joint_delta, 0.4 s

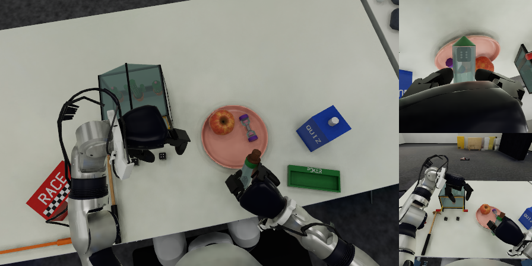R joints 19 -63 24 -41 -87 3 -13, 252 -125 111, 68 -4 -73, 28 94 21, 33, tips -20 63 131, -21 102 125, -47 35 52. L joints -66 30 -31 48 -15 -52 -70, 313 59 228, -34 -17 -92, 5 -98 17, 47, tips 22 56 133, 20 108 132, 49 36 55. Camera 181 6 755, 30 -5 -95, -18 -98 0

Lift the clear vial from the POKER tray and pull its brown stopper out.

R365514563527426405437467t500500500 L500500500500500500500497t500500500m500500500
